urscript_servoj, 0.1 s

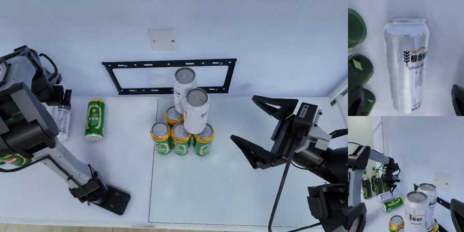R joints 26 64 48 29 -53 8, 233 -45 388, 17 98 13, 98 -18 5, 98. L joints 50 103 82 -65 -9 22, 203 592 107, -8 16 -98, 47 -87 -18, 98. Camera -1 3 787, 42 21 -88, 37 -93 -5
servoj([0.4501, 1.1115, 0.8347, 0.5060, -0.9309, 0.1341]) # right
rq_move(1) # right
servoj([0.8676, 1.8004, 1.4327, -1.1318, -0.1619, 0.3831]) # left
rq_move(1) # left

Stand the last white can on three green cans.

servoj([0.4387, 1.1341, 0.8053, 0.4969, -0.9495, 0.1523]) # right
rq_move(0) # right
rq_move(0) # left
